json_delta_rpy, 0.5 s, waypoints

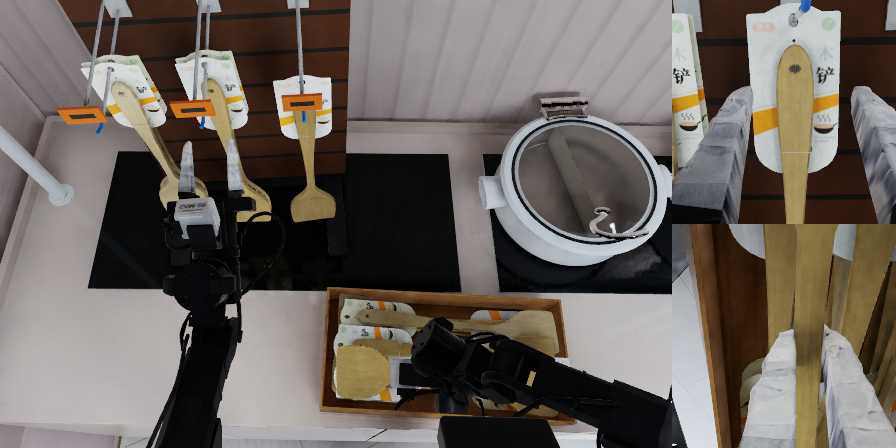R 206 2 147, 15 21 -97, 99 0 15, 15. L 430 339 481, 91 10 41, 11 -99 -1, 49. Camera 72 161 1042, 42 2 -91, 3 -100 0

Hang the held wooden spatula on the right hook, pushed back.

{"right": {"position": {"x": 6.3, "y": 2.8, "z": 19.6}, "rotation": {"roll": 0.7, "pitch": -0.4, "yaw": -0.1}, "grip": 0.00}, "left": {"position": {"x": -54.0, "y": -5.6, "z": 19.7}, "rotation": {"roll": -0.5, "pitch": 1.0, "yaw": -0.5}, "grip": 0.50}}
